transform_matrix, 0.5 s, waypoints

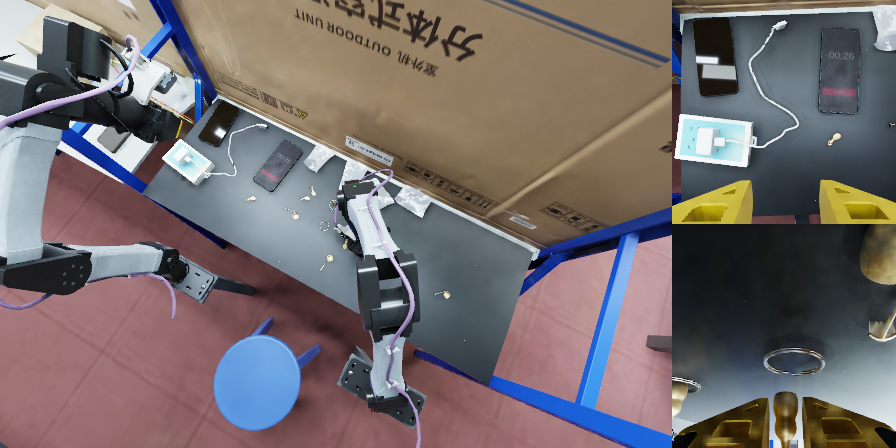R 297 -152 29, -14 -50 -85, 97 -22 -3, 10. L 275 350 322, 49 -2 -87, -3 -100 0, 26. Camera 108 -114 847, 25 12 -96, 47 -88 1
right matrix: 0.172 0.975 -0.141 0.297 0.835 -0.220 -0.504 -0.152 -0.522 -0.032 -0.852 0.029; gripper: 0.010
left matrix: 0.870 -0.033 0.492 0.275 -0.029 -0.999 -0.016 0.350 0.492 0.000 -0.871 0.322; gripper: 0.026

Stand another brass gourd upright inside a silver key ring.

right matrix: 0.186 0.975 -0.117 0.303 0.844 -0.220 -0.489 -0.146 -0.503 -0.008 -0.864 0.020; gripper: 0.007
left matrix: 0.870 -0.034 0.492 0.275 -0.030 -0.999 -0.016 0.350 0.492 0.000 -0.870 0.322
